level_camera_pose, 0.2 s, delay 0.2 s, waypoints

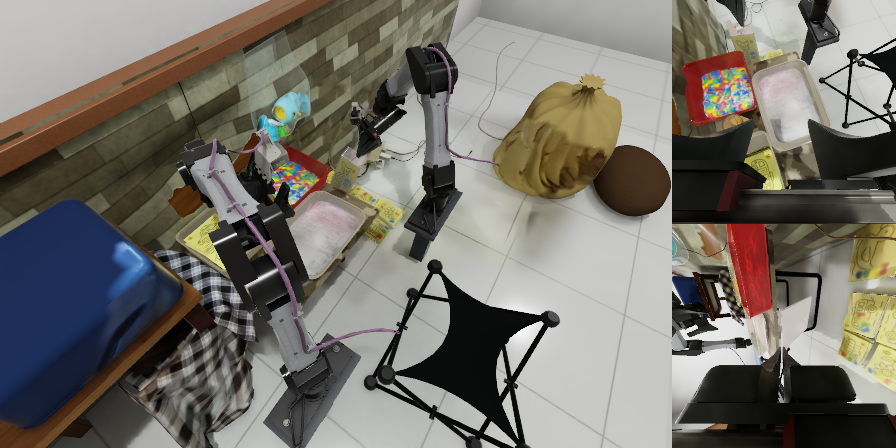R 73 723 858, -79 44 -44, 29 89 36, 2. L -133 569 508, 68 53 51, 59 1 -80, 85. Camera 1032, -1 79 61, 100 1 0
R518681464421544456529589536002 L467642377568553551559501420085

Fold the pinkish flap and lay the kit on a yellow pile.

R515708459422540452528591532000 L467642377567554550559501420087
